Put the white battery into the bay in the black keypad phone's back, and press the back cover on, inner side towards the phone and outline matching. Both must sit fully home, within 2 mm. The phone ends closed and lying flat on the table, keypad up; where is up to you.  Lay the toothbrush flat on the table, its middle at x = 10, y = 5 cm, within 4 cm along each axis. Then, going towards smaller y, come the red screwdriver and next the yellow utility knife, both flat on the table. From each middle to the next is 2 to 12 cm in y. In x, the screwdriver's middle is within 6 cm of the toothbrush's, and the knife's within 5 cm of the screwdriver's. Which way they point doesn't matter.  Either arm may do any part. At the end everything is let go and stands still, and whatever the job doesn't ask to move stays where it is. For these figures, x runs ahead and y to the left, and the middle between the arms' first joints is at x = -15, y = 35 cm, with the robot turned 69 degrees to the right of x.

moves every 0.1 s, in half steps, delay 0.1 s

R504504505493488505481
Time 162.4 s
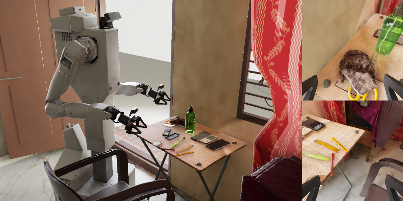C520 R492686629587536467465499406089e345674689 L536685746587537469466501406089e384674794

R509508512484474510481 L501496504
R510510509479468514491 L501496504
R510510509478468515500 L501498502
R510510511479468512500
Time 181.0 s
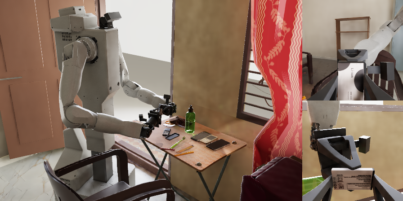C520 R517677681544474586489403477053e397653601 L517675680456474414411502545034e457678796

L500500500500500500495
L498500501500500500505
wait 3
R500502500500500500518
R501500502500500500518
R490504478504500511511
R477508455509498524500
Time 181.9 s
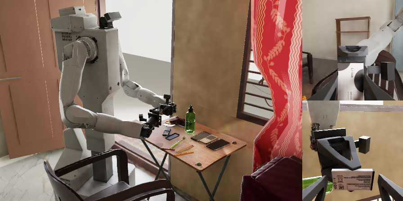C520 R517676680544474586490403476069e396653600 L517675680457474414410501545034e457678796

R473516444509496531500 L506508504515498495500
R474522446508496533500 L512518509528494490500
R481522460508498533500e491458463 L515522518534494488500
R483520472509496535500e497456463 L516524522536494487500
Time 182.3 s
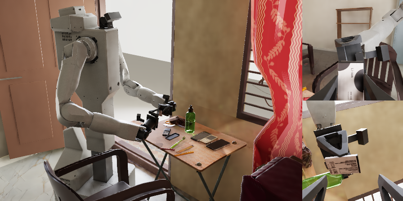C520 R513678671547476585511406468069e393648596 L516678679457487410410499543034e458677800

R490514472508496533500 L518522519536494487500
R502496463511500530500 L516518515534494488500
R494508470510496533500 L516520514534494488500
R485516476509494535500 L514522514534496488500
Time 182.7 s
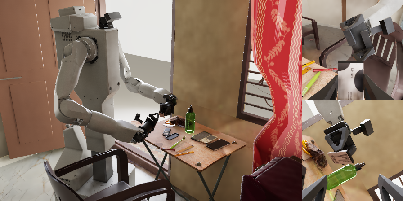C520 R511681666550482585535415461069e392641590 L520684683462514408407497537034e462673808

R490512474510496535500e509460471 L514524514534496488500
R495506470510498533500e511458473 L519526517534494488500
R498504467509498531500 L519528517534494488500
R499502468509498531500 L516530514534494488500
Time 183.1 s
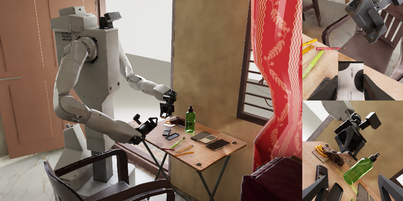C520 R508686663551489585557431456069e393635586 L522690685468539414406495533034e467669813

R494508472510496533500 L516534514533494486500
R492512473510496533500e493488492 L516534514533494486500
R495508470510496533500e490494495 L517536513534494488500
R493514469510500535500 L519534512534494488500
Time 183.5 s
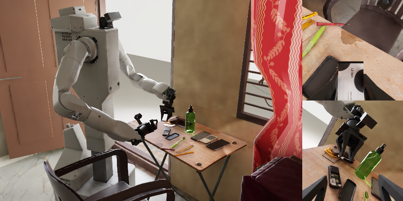C520 R507686658550493587573450454069e393630583 L524698688475562425404496528034e472666815

R482528475509496537500 L519532512534494488500
R486522473509496535500 L519530510534494488500
R500510470509498531500 L518530508528494488500
R503504473507500525500e488504502 L515524507520496491500
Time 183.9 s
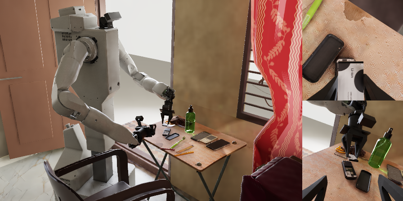C520 R503690654548499588585475453069e392628582 L527706690484580442403497524034e477664813

R499508479506500521500e485510505 L513522506517496494500
R487518488507500521500 L508520504509498497500
R478528493505498519500 L507516502
R490516491503498514500 L504516501502500499500
